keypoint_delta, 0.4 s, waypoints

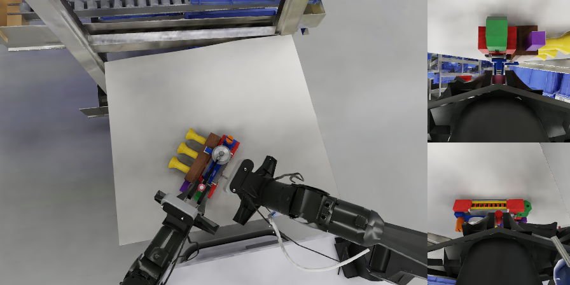R 61 659 84, -48 83 28, -50 1 -87, 12. L -26 672 74, 46 38 80, -87 2 49, 18. Camera 750, 1 96 27, 100 -1 0

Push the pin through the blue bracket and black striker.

R497496501488497490500496511 L500500500515499491485500509
